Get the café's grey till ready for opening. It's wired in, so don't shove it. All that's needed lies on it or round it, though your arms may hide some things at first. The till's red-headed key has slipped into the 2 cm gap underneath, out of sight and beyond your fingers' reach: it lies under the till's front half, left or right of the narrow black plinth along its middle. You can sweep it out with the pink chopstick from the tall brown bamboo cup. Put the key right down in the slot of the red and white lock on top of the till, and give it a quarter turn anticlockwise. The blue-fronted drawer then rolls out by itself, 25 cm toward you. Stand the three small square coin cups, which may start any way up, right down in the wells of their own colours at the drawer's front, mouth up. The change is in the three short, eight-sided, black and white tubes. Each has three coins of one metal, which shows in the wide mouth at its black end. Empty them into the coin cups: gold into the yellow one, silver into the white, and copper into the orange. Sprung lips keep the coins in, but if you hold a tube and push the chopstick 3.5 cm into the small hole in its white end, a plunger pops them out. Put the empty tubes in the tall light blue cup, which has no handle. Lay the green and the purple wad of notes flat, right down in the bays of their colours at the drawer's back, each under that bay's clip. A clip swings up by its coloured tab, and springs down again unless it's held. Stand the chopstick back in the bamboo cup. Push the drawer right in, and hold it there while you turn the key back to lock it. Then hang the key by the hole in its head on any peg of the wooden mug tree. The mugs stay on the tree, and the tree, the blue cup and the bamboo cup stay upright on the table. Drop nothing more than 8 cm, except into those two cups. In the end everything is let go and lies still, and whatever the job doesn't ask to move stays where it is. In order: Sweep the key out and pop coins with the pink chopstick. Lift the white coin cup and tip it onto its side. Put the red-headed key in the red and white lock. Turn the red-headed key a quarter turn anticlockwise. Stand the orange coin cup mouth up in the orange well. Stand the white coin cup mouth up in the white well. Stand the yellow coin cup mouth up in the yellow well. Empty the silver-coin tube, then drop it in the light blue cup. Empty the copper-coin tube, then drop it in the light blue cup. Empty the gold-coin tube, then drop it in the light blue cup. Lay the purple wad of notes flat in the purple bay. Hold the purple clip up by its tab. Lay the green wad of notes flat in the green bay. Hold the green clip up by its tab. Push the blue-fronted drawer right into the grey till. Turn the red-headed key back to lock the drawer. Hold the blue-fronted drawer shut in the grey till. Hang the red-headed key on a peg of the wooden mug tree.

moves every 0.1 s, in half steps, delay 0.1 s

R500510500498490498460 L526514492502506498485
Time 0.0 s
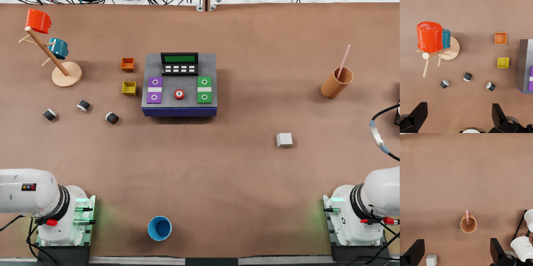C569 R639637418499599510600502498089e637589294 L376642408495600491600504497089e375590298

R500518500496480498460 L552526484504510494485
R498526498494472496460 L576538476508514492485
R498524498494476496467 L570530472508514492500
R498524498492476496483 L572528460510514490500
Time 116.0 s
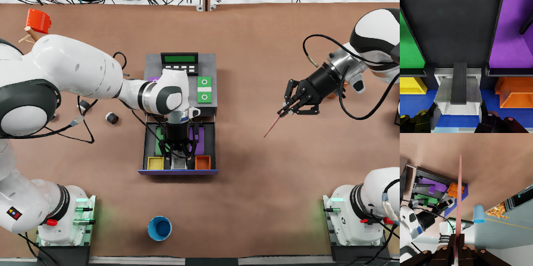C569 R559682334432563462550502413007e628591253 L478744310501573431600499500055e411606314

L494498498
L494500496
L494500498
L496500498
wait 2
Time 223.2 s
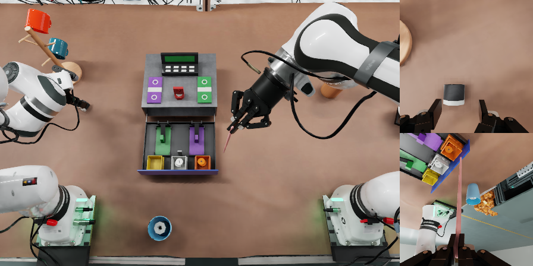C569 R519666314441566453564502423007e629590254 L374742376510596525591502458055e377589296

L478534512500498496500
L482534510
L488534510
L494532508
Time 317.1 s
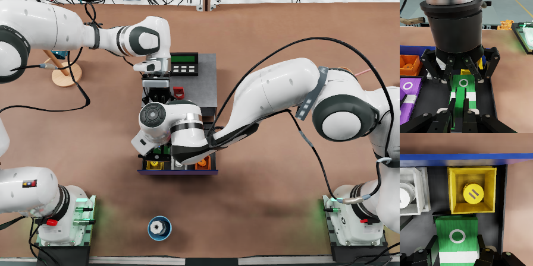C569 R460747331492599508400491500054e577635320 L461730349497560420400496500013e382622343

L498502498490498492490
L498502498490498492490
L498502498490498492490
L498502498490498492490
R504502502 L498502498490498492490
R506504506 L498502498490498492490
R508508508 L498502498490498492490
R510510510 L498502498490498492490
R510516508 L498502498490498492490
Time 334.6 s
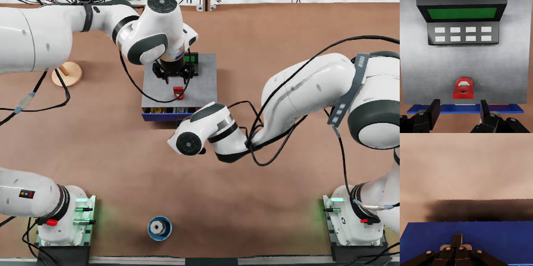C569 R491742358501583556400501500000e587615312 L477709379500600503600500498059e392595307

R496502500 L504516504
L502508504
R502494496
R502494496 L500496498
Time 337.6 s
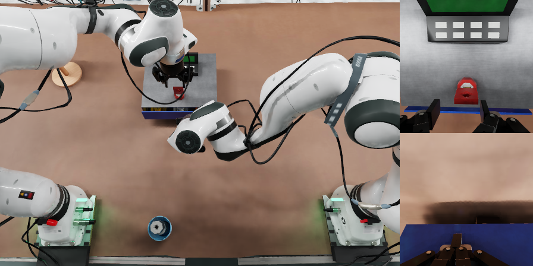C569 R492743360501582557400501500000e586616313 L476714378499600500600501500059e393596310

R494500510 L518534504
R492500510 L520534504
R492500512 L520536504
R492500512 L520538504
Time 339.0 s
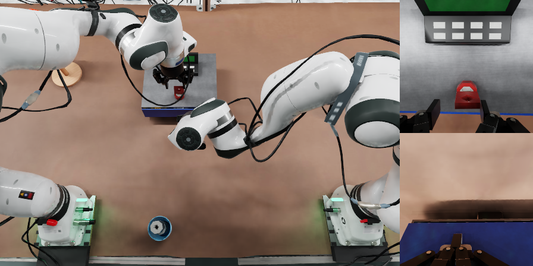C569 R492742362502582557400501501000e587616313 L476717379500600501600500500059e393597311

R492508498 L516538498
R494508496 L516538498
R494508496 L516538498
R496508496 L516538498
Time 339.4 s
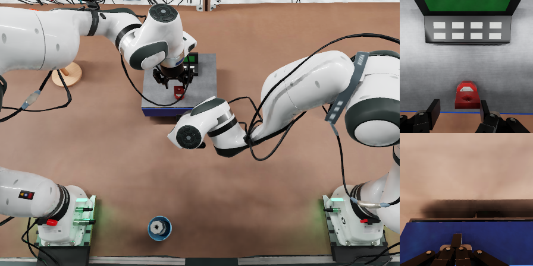C569 R491742362501582557400501500000e587616313 L476717379500600501600500500059e393597311

R498506498 L516538498
R500504500 L516538498
L516538498
L516538498
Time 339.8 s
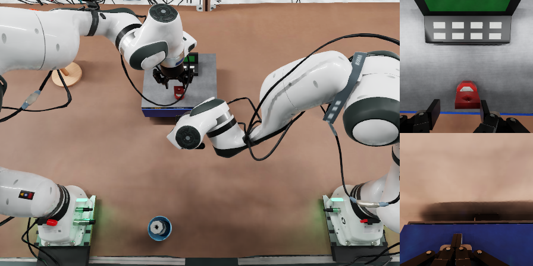C569 R491743362501583556400501500000e587617314 L476717379500600501600500500059e393597311

L516538498
R502498506 L516538498496500500460
R500498510 L516538498496500500460
R500498516 L514538498496500500460
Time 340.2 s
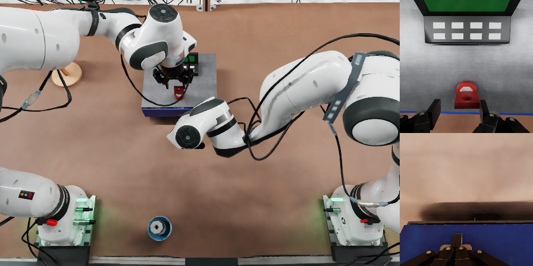C569 R491743362501583556400501500000e587617314 L477717379500600502600500500050e393597311

R500498518 L502544496494500502460
R500498518 L502546496494500502472e508518530
R500498522 L514548494494500498483
R500498522 L522550490494502496500e510522538
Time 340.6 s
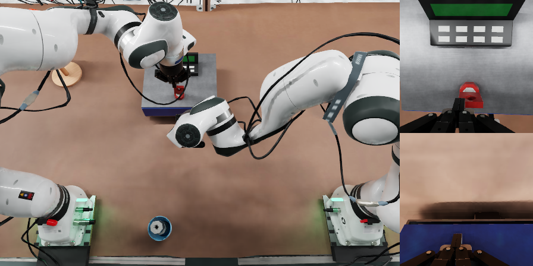C569 R491743363501583556400501500000e587617314 L475716380498600503600502501002e393596310

R500498522 L524546492494502496500
R500498522 L522546492494502498500
R500498522 L522546492494502498500
R500498522 L522546492492502498500
R500498522 L522546490492502498500
R500498522 L522546490492502498500
R500498522 L522546490492502498500
R500498522 L522514490492502498500
R500498522 L522482490492502498500
R500498522 L522482490492502498540
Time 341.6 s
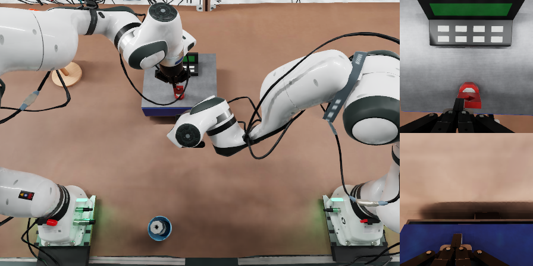C569 R491743363501583556400501499000e587617314 L475716380499600503600501501001e393596310

R500498522 L520482492492500496540
R500498522 L516486494494500496540
R500498522 L514490492492500496540
R500498522 L512496490492500498540
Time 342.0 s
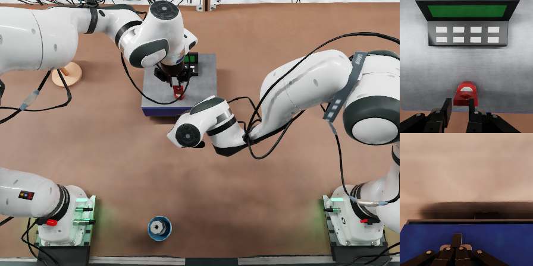C569 R491743363501583556400501499000e587617314 L476714380499600503600501500033e393596310

R500498522 L514500490492500498539
R500498522 L514504490492500498527
R500498522 L514508490492500496514
R500498522 L514518490492500496500
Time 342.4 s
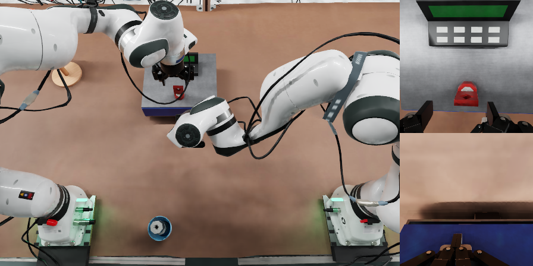C569 R491743363501583556400501499000e587617314 L476714380499600503600501500078e393596310

R500498522 L514526490492500496500
R500498522 L516532490492500496500
R500498522 L518530494494500496500
R500498522 L520532498494500496500
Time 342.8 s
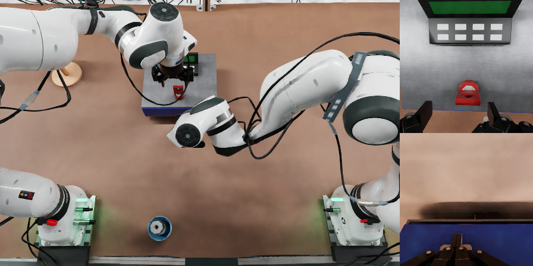C569 R491743363501583556400501499000e587617314 L475716379498600503600502500079e393596310

R500498522 L520532500494500496500
R500498522 L520536502496500496500
R500498522 L520538502
R500498522 L520536504
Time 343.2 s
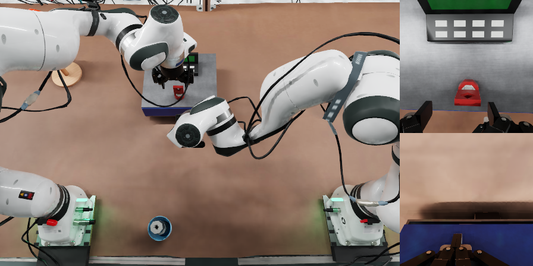C569 R491743363501583556400501499000e587617314 L475718378498600501600502500079e393597311

R500498522 L518530504
R500498522 L518524504
R500498522 L518520506
R500498522 L518518506
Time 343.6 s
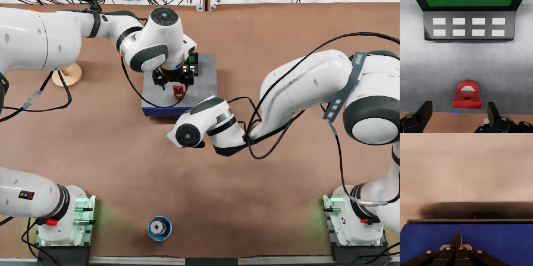C569 R491743363501583556400501499000e587617314 L475720378499600501600501500079e393597312

R500498522 L518518506
R500498522 L518516504
R500498522 L516512504
R500498522 L514504504
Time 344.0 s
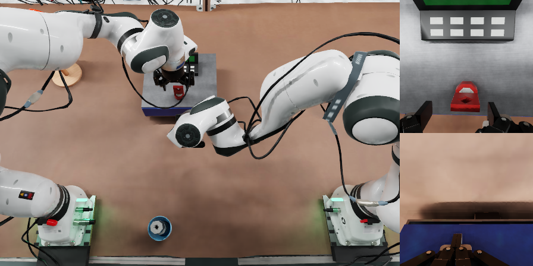C569 R491743363501583556400501499000e587617314 L476722378499600501600501500079e393598313

R500498522 L510498504
R500498522 L506496502
R500498522 L500494500
R500498522 L496496498
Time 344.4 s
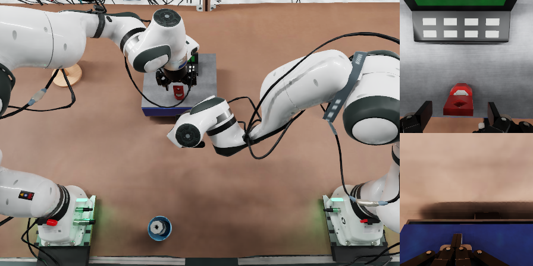C569 R491743363501583556400501499000e587617314 L478722379500600500600500500079e394599315

R500498522 L494498498
R500498522 L492498496
R500498522 L492498498
R500498522 L494498498
R500498522 L494498498
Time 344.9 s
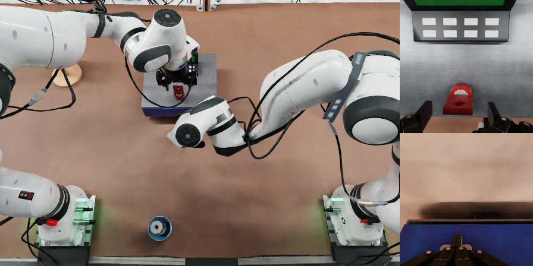C569 R491743363501583556400501499000e587617314 L478722379500600500600500500079e394599315

R500498522 L496496498
R500498522 L496496498
R500498522 L498496498
R500498522 L498496500
R500498522 L498496500
R500498522 L498496500
R500498522 L498496500
R500498522 L498496500
R500498522 L498496500500500500460
R500498522 L498498498500500500460
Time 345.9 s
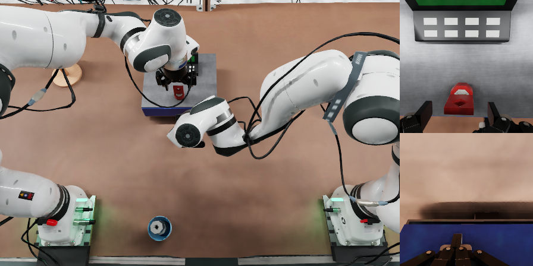C569 R491743363501583556400501499000e587617314 L478722379500600500600500500078e394599315

R500498522 L498500498500500500460
R500498522 L498502498500500500460
R500498522 L498502498500500500460
R500498522 L498502498500500500462
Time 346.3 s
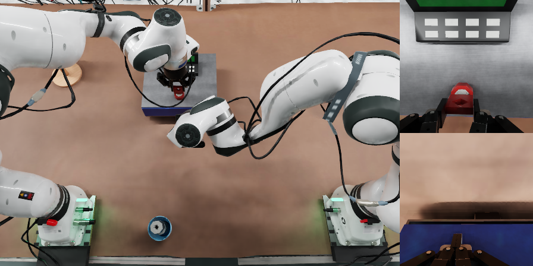C569 R491743363501583556400501499000e587617314 L478722379500600501600500500039e394599315

R500498522 L498502498500500500462
R500498522 L498502498500500500462
R500498522
R500498522
R500498522
R500498522
R500498522
R500498522
R500498522
R500498522
R500498522
R500498522
R500498522
R500498522
R500498522 L498502498498546500490
R500498522 L498502498498592500490
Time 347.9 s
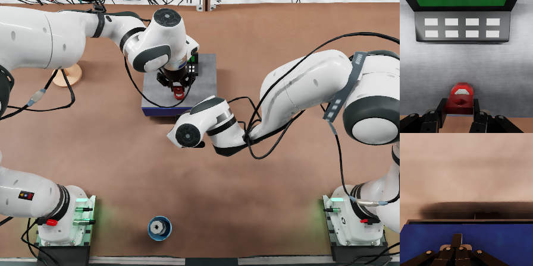C569 R491743363501583556400501499000e587617314 L478722379500600501600500498039e394599315

R500498522 L498502500498630500490
R500498522 L498502500498646500490
R500498522 L500502500498652500490
R500498522 L502502504498652500490
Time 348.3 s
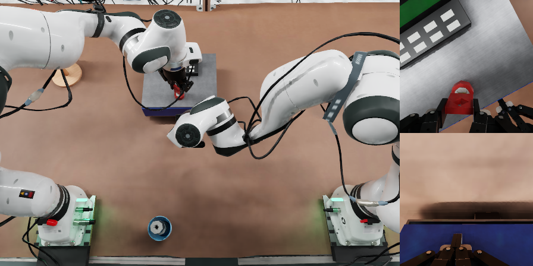C569 R491743363501583556400501499000e587617314 L477721378500600501580501439039e393599315

R500498522 L504504504496654500490
R500498522 L504504504496654500490
R500498522 L506504502496608500490
R500498522 L506504502494560500490
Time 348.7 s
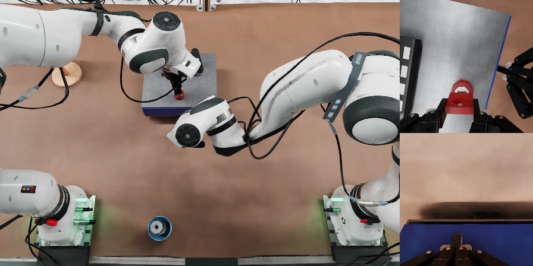C569 R491743363501583556400501499000e587617314 L477721379500600502514502401039e390599316

R500498522 L506504500494528500490
R500498522 L506504500494514500490e496510518
R500498522 L506504500494510500490
R500498522 L506504500494510500490
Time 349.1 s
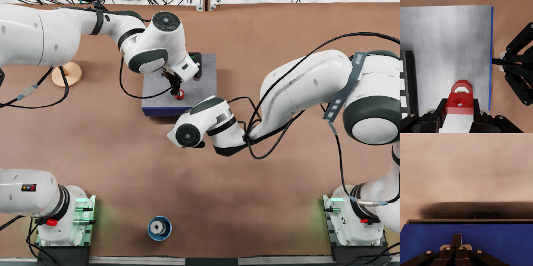C569 R491743363501583556400501499000e587617314 L477721379500600503499503400039e389599317

R500498522 L506504500494510500490
R500498522 L506504500494508500490
R500498522 L506492500494506500490
R500498522 L506480500494504500490
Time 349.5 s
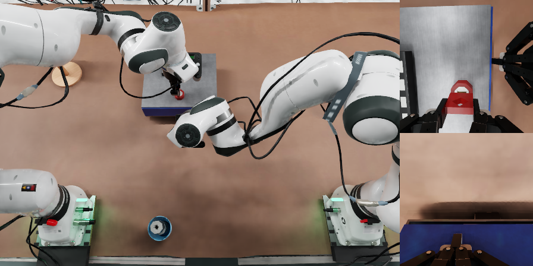C569 R491743363501583556400501499000e587617314 L477721379500600503498503400039e389599317

R500498522 L506470500494504500490
R500498522 L506458500494502500490
R500496504 L506430500494502500490
R500494484 L506404500494502500490
R500492472 L486382504494492500490
R502490460 L468374506494484502490
R506488454 L452382510496476502490
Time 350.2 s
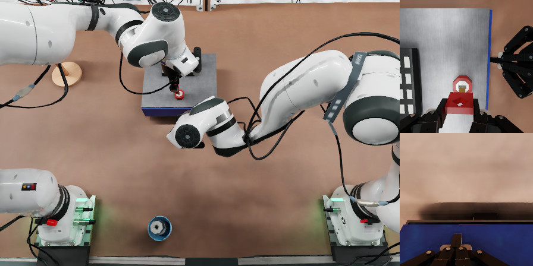C569 R490742362500583555400501499000e587617314 L475713379498600500502500400039e389597314

R514490462 L462410510496480498490
R524480458502506500540 L460422510494480498490
R530470452502508500540 L456428508492478496490
R538460446504508500540 L448428508492476496490
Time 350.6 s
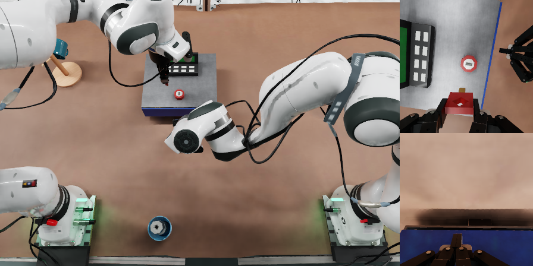C569 R488742357499584554400500497007e587616313 L466702380494600499515500401039e387593304

R540458452504508500540 L460436508494482496490
R546448448504508500540 L452436510496484496490
R552440446504508500540 L446438508496482498490
R556432440504508500538 L434438508496480498490
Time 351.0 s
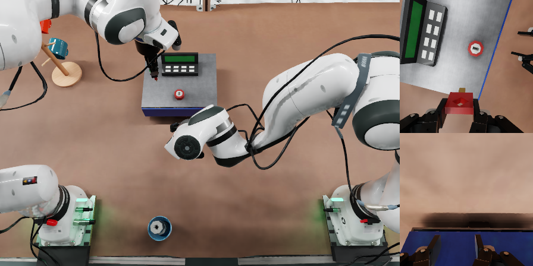C569 R489738351498584554400500496057e588613311 L457695382493600496527498404039e387590298

R554440450506508498526 L448446508496484496490
R550456466506508498513 L444448508496486496490
R544472482504510500500 L440450508496484496490
R538486490504510500500 L430450510496482496490
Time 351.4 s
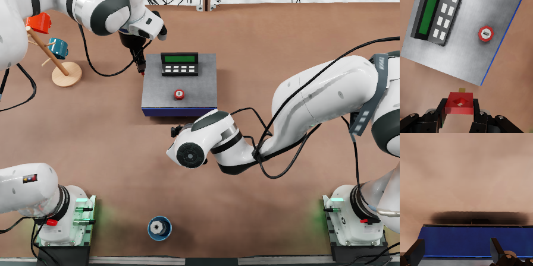C569 R491731345498584555400500496089e592608306 L446689383492599494538498408039e387589291

R534490492502510500500 L446456508498486496490
R532492494502508500500 L444458508498488496490
R530490494502508500500 L440460506498486496490
R526488496504508500500 L432458508496484496490
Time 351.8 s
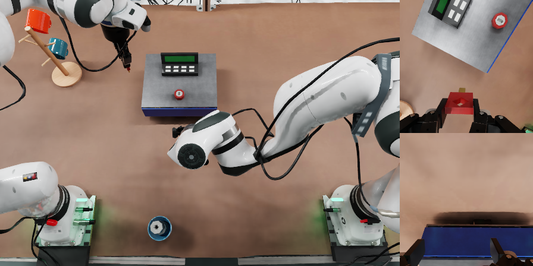C569 R493731344499584555400501498089e592607305 L434685384491599492548498412039e387588286

R520488498504506500500 L446462508496488494490
R510490498 L444464508496488494490
R502496498 L440466508496488494490
L430464508496486494490
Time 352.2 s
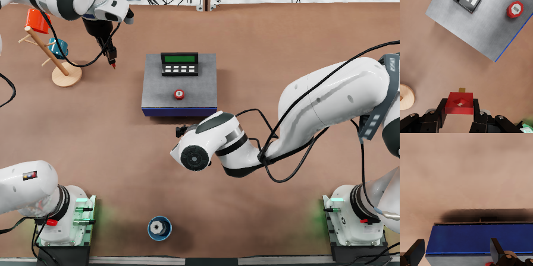C569 R496730344501583556400501501089e594605304 L423681386490599490557498418039e387588283

R496504500 L446468508498490494490
R496504500 L444470508498488494490
R496504500 L442470508498486494490
R496504500 L432470510496484494490
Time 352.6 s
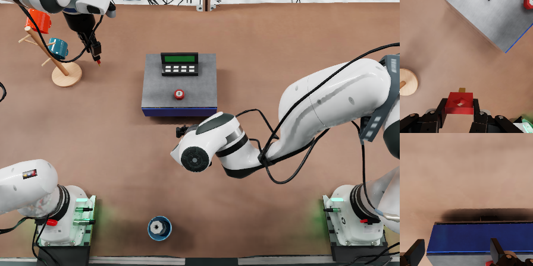C569 R496729343501583556400501501089e594605303 L411679387490599488564498424039e386588282

R496504500 L446474510498488494490
R496504500 L444474510498488494490
R496504500 L440476512498486496490
R496504500 L428474512498484496490
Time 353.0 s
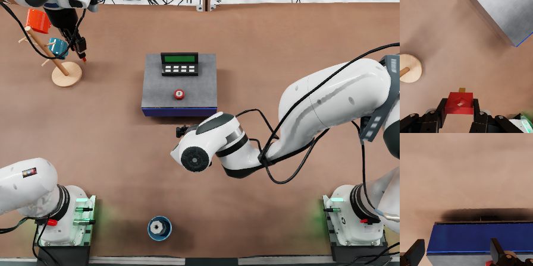C569 R496729344501583556400501501089e594605303 L399677387490599486572497430039e385587281

R496504500 L442476512498488496490
R496504500 L438476514498488498490
R496504500 L432476516498486500490
R496504500 L422476518498484500490
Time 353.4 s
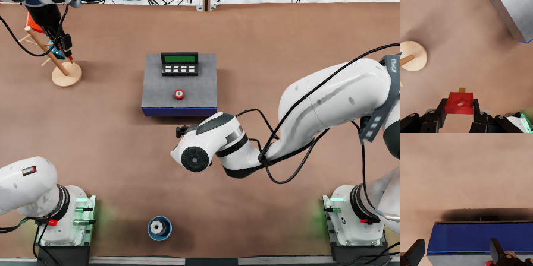C569 R496729343501583556400501501089e594605303 L388676388492598484578496438039e384587281

R496504500 L432476520498486502490
R494502500 L428476522498484502490
R494500502 L424478524496482504490
R494500502 L416480526496480504490
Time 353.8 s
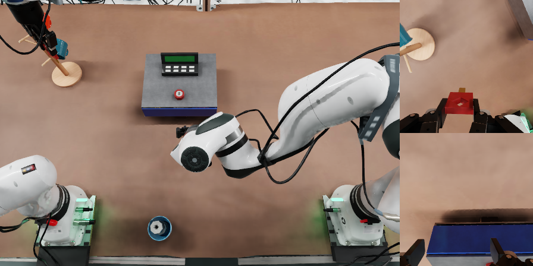C569 R496730343501583556400501501089e594605303 L376675387493598482584496446039e383587282

L430484528496484502490
L428490532494482502490
L424494536494478502490
L414498538494474502490
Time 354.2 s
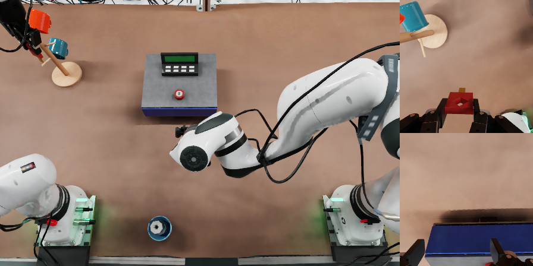C569 R496730344501583556400500501089e593605304 L364673387492598481590498456039e382587283

L430498538494480500490
L426502538492476500490
L426506536492472502490
L426506536492470502490
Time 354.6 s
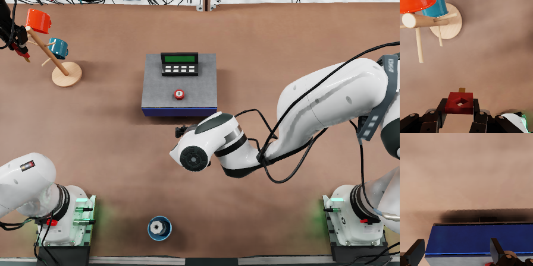C569 R496730344501583556400501501089e593605304 L353674388493597478595499469039e378587287

L436516544494474502490
L450520550494480500490
L464522554494484500490
L476516550496490500490
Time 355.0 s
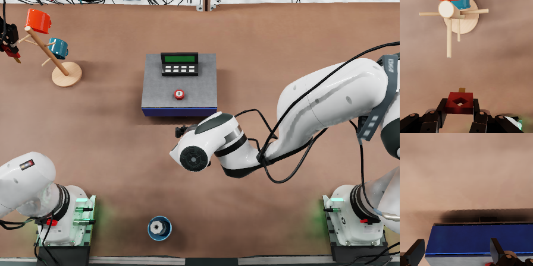C569 R496730344501583556400501501089e593605304 L344676389495597475599501483039e374588292

L484514548
L490512546
L494510546
L496510548
